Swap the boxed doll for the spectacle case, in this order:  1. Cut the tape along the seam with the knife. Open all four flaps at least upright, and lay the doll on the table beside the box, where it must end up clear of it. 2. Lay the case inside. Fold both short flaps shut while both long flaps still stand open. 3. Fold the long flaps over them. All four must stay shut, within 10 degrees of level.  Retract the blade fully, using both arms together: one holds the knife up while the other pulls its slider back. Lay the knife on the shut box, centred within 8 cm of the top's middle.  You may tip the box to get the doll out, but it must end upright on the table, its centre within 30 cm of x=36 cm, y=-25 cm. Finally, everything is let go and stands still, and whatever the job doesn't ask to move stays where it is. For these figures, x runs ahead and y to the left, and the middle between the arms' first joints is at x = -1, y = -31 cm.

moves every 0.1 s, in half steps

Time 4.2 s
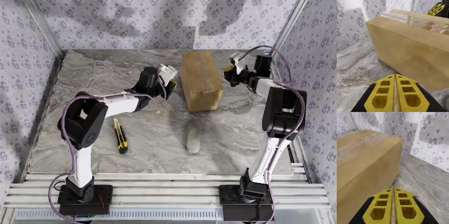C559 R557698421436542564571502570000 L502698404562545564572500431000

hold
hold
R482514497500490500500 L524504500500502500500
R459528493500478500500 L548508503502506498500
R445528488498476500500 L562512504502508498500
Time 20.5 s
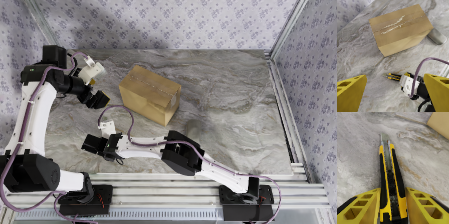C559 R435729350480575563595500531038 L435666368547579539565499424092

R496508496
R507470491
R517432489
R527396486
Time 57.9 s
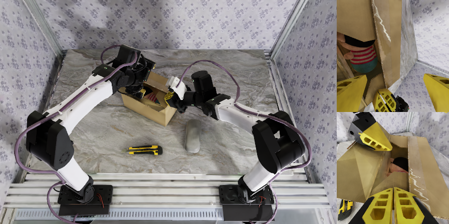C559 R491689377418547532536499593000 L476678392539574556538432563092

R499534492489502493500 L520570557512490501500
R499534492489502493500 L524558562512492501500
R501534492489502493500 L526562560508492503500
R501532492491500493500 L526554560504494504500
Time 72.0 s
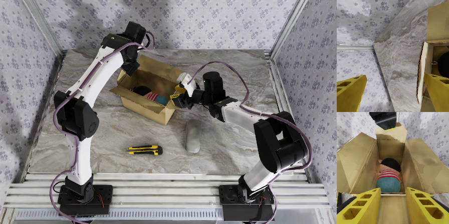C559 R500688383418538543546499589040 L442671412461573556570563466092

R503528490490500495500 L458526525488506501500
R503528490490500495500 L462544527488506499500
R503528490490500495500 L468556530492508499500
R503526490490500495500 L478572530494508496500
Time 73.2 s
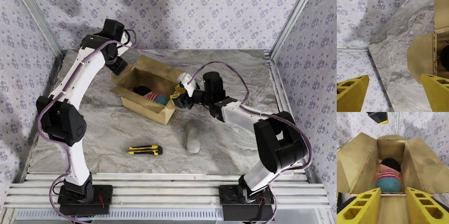C559 R500688383418538543545499589040 L435671408479580556575550456083

R503526492492500495500 L566498465517548427494
R503526492492500495500 L569496479521548422491
R503526490492500495500 L579494482522552420493
R503526490490500495500 L583488482524554420490
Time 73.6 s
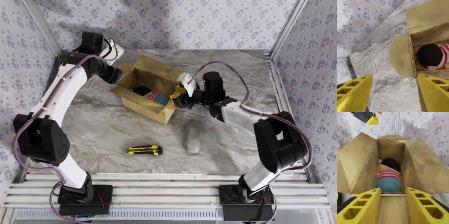C559 R500688383418538543545499589040 L437674400514578560580527447071

R503526492490500495500 L585482478526556420493
R503526492490500495500 L584474474528556418491
R503524492492500495500 L582468470530558418494
R501524492492500495500 L569462481526546438500
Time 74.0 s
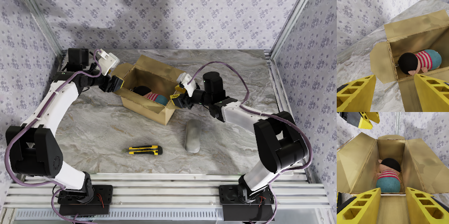C559 R500688383418538543545499589040 L443678394549563560575504434061

R501524492492500495500 L558456494521534456500
R503524492492500495500 L546452503518524473500
R503524492492500495500 L536462501513518481500
R503524492492500495500 L528474498509514485500
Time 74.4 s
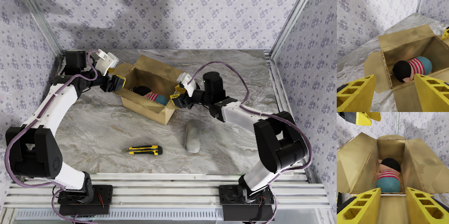C559 R500688383418538543545499589040 L447674395559554560570501429061

R503524492492500495500 L526480496507512487500
R503524492492500495500 L522484496505510490500
R503524492492500495500 L518490495501508492500
R503524492492500495500 L510496495500506494500
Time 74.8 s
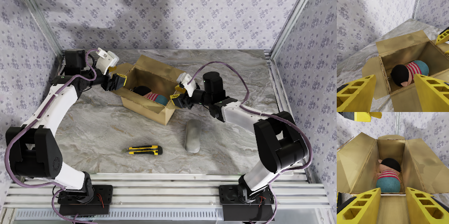C559 R500688383418538543545499589040 L449672395564549559568500427061

R503524492492500495500 L504500496
R503524492492500495500
R501524492492500495500 L500504500
R501524492492500495500 L500504500
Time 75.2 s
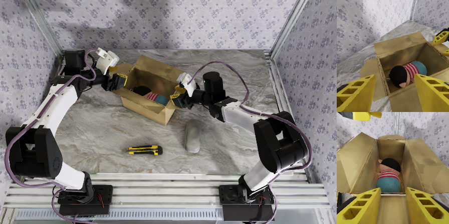C559 R500688383418538542545499589040 L450671394566548558567499426061

R503524492492500495500 L500504500
R503524492492500495500 L498504500
R503524492492500495500 L498504500
R503524492492500495500 L498504500
R503524492492500495500 L498504500
R503524492492500495500 L498504500
R503524492492500495500 L498504500
R503524492492500495500
R503524492492500495500 L498504500
R501524492492500495500 L498504500
R501524492492500495500
R503524492492500495500
R509502489492500495500 L510508495501514520500
R515480485492500495500 L520510493505528538500
R523458478492500495500 L528510492508540554493
R532436474489502493500 L533512492510546561493
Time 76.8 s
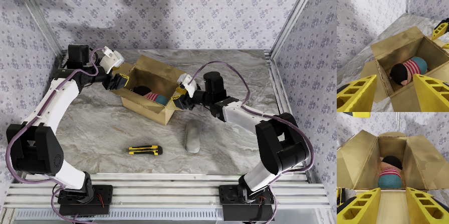C559 R501689381419543540545502589040 L453670394564556552557511418057

R544412469493506488500 L529526484509548566494
R548388467497510488500 L525534480505548568500
R552366468505512488500 L521536480505548568495
R558358470509514487500 L521534482505550568500
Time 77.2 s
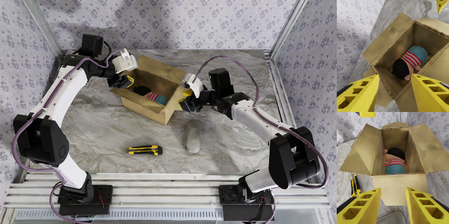C559 R508683374424554536547508588040 L459671392556571542529530409050

R545386485511514491500 L521538482503548568495
R532416494512510495500 L521540484503548568500
R516440503514508499500 L521548488501546568500
R511438511516508501500 L524552494501546568500
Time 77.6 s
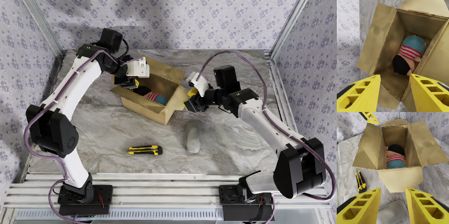C559 R512679370427559535549509587040 L465675391542584533496538408047

R507428520522508504500 L526560504499542564500
R506426522525506506500 L529568510496540562500
R503428520525506506500 L527572512494536559500
R503442514519504507500 L525574514494534557500
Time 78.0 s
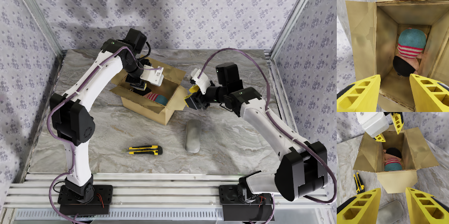C559 R513674372428557540551505586040 L473683393525593528468535412047

R499464510512502505500 L513570509491526545500
R499486508506502502500 L500566506488516535500
R498498506 L490560503486508525500
R498500504 L490558503483506521500
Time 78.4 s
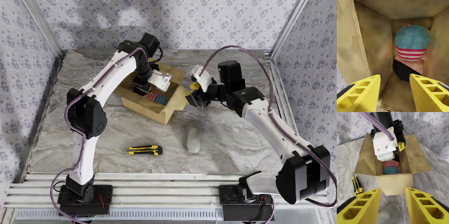C559 R513670372428555543552501585040 L477691395515596524457528414047

R496500502 L490558503483504517500
L492562501483504515500
L492564499481502515506
L494562500481502515506
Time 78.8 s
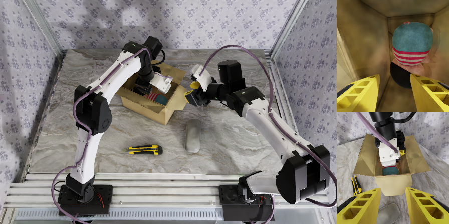C559 R513670373428554543552501585040 L477698397511598518455522413050

L492548499485502513500
L489534493487502511500
L485524483487502511512
L482520477485502511512
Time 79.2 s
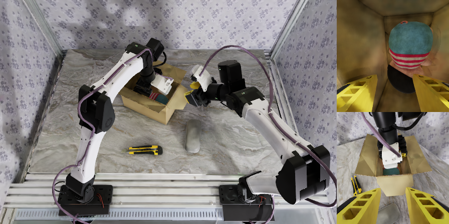C559 R513670373428554543552501585040 L477701397510598515455518413060

L480520469483502513509
L478518466483504513500
L473518460481504515500
L469518454477502516500
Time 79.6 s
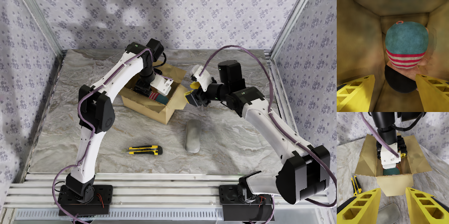C559 R513670373428554543552501585040 L476701395508599513454516412066

L464518446475502518500
L462518441475502518500
L462516439475502518500
L462506439475502516500
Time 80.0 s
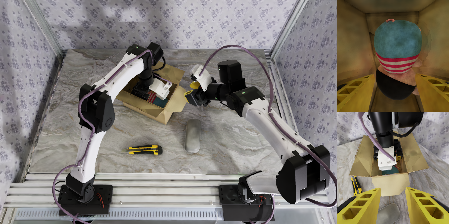C559 R513670373428554543552501585040 L474705391504600506454507412066

L469492452483502513513
L473486460487502511513
L475486464489502511512
L476486466489502509512
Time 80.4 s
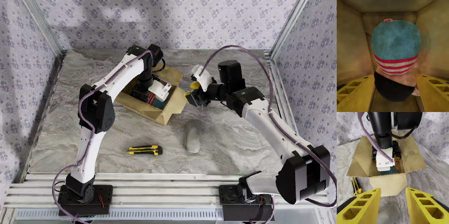C559 R513670373428554543552501585040 L473705389503600503454504411067

L476486468489502509512
L478486469491502509512
L482484473492502507512
L487484483496502504512
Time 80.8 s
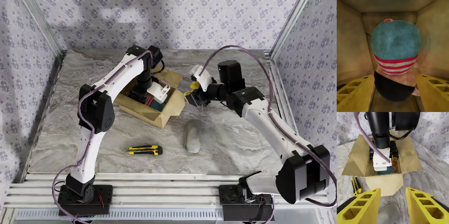C559 R513670373428554543552501585040 L471705386500600499454499411067

L493484492498502502512
L498492498500502500512
L500498502500502500512
L502498506502500498512
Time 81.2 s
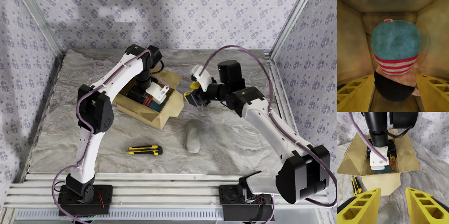C559 R513670373428554543552501585040 L470703384498600497453497412067

L504498506502500498512
L504498506502500498512
L504498506502500498512
L504498506502500500512
L504498506502500500512
L502502504502500500512
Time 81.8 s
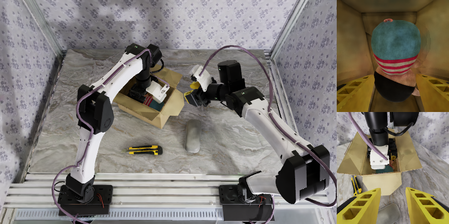C559 R513670373428554543552501585040 L470702385499600499452499412067

L498506500500500500512
L498508500498500500512
L500508498498500500512
L500508498498500500512
L500506498498500502512
L500506498498500502512
L500506498498500502512
L498506498498500500512
L498506500498500500512
L498506500498500500512
L500506498500500500512
L500506498500500502512
L500504500500500500512
L502498506502500500512
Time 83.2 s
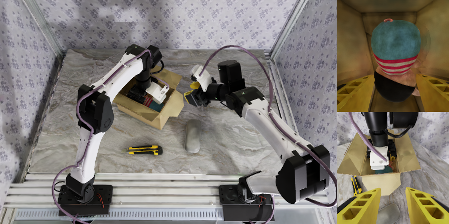C559 R513670373428554543552501585040 L470703385499600498452497412067

L502498506502500498512
L504498506502500498512
L502498506502488498508
L502498506504476498508
L503498508502450498508
L503498508502430500508
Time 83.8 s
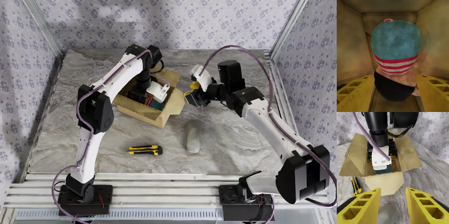C559 R513670373428554543552501585040 L470703385499600498463498407067

L502498506500410500508
L501498508500398500508
L501500508498392498508
L498506506496388498508
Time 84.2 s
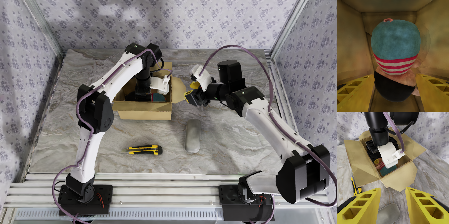C559 R513670373428554543552501585040 L470702386500600500506500400067

L496508504494386498508
L496510504494384498508
L496512506494384498508
L496512506494384496508
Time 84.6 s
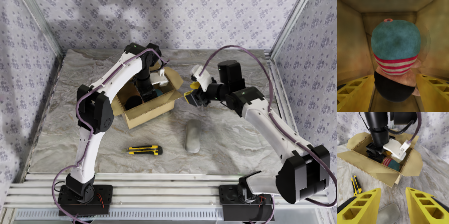C559 R513670373428554543552501585040 L470702386500600500554500416067

L497512508494384496508
L497512508494384496508
L499512508496384494508
L501512508496384494508
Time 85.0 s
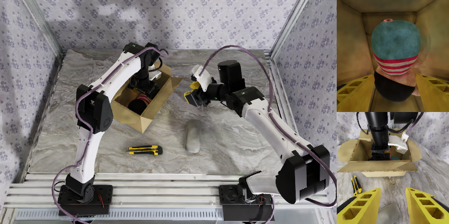C559 R513670373428554543552501585040 L469702387500600499589500455067

L501514508498382494508
L501514508498382494508
L501514508500382494508
L499508510502384494508
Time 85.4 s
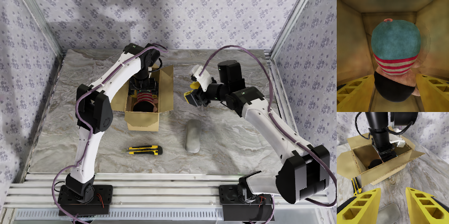C559 R513670373428554543552501585040 L469704387501600499600499506067

L497506510502384494508
L497500510504384494508
L497496510506386494508
L495494508506390494508
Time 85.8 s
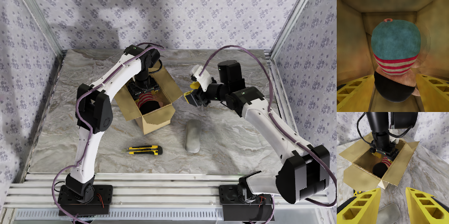C559 R513670373428554543552501585040 L470705388501600500584499554067

L494490506506408496508
L492488505506424498508
L492492503506448498507
L490496503506466500507
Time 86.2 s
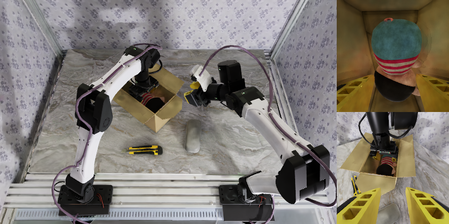C559 R513670373428554543552501585040 L470706388502600501563498578067

L490500503506480500507
L490506503504486502507
L492504503504490502507
L492504505502490502507
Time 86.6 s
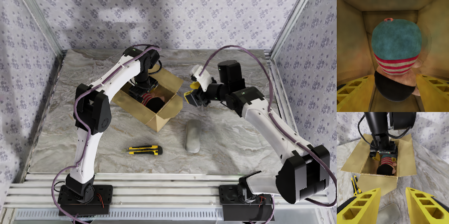C559 R513670373428554543552501585040 L470706388503600502560497580067

L490504505502490502483
L490504505502490502483
L492504505502492502488
L490504503502492502500
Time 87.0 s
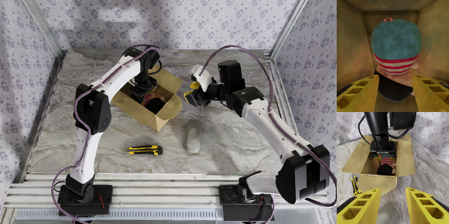C559 R513670373428554543552501585040 L470707388503600502558497581051

L490502503502494502500
L500500500500500500500
L500500500500500500500
hold
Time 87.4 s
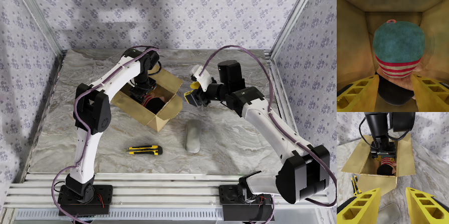C559 R513670373428554543552501585040 L469708388502600502557497582051

hold
L504466494508502495500
L505434488515502491500
L505416486524516492500
L507408485528532492500
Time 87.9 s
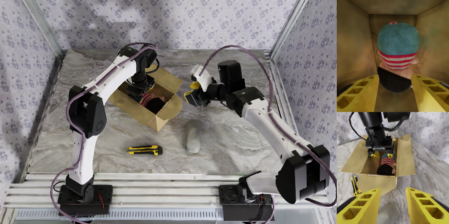C559 R513670373428554543552501585040 L468699387505599509558490581051

L503430490528554500500
L505456492525574508500
R482504497502502504500 L506474494525590514500
R462508495505504508500 L506478496527598516500
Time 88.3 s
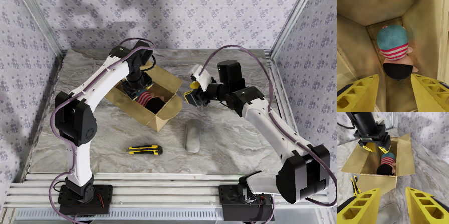C559 R512670373428554544553501585040 L467692384508598518579483559051

R445512492507506510500 L506474498529604516500
R439514490509508511500 L506468500531606518500
R442508498511512513500 L508466503533608518504
R442502504513514517500 L510466503533608516500
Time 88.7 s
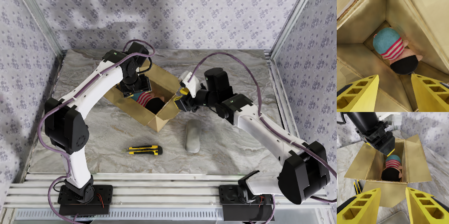C559 R503674369427552545553502585040 L466688382511596525598485514053

R442502506513516517500 L510466503533608516505
R442504506513516517500 L514464503533608514500
R461500509511514513500 L512464503533608512505
R481494511511510511500 L512464503531610512500
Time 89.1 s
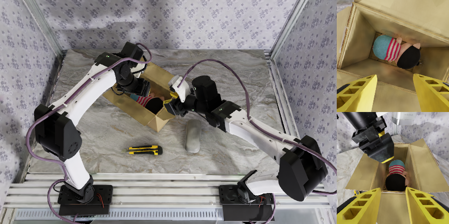C559 R494675368426547549556502583040 L464684381516594531594495466059

R497490514509508509500 L516472505525582506500
R499494510507506508500 L520482505516556501500
R500500506504504506500 L524490504510534495500
R500502504504504504500 L522494504508522493500
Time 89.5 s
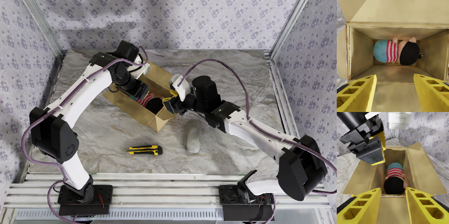C559 R494674370426544552558501582040 L464682381520593531583501444060

L521492507506516494500
L519492507505512492500
R498496500 L517490507505508492500
L512492505504506494500
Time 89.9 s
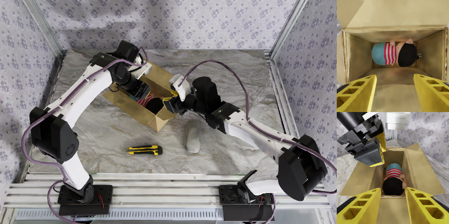C559 R494674370427542553559501581040 L466681381524592532580500440060

R498500496 L506494504
R498500496 L502496502
hold
hold
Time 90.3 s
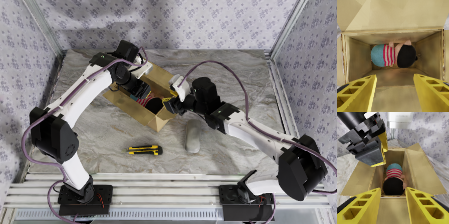C559 R494675370426542553559501581040 L466681381525591532579499439060

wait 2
R498524500
R492548503
R488562505
R485562509
